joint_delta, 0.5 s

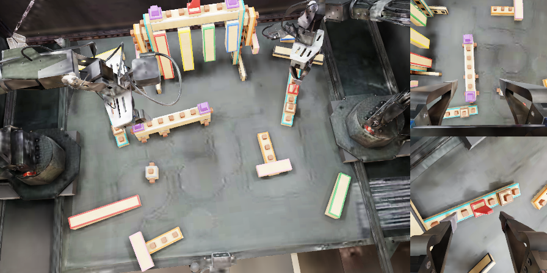R joints -54 -3 37 13 71 -25, 163 -295 90, -33 2 -94, -76 60 28, 62. L joints 8 -22 27 -1 58 1, 44 136 245, 5 -47 -88, -99 -12 0, 63. Camera -273 25 910, 32 -2 -95, -11 -99 -1

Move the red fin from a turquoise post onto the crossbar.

R403595450544508815501 L500500500500500500501
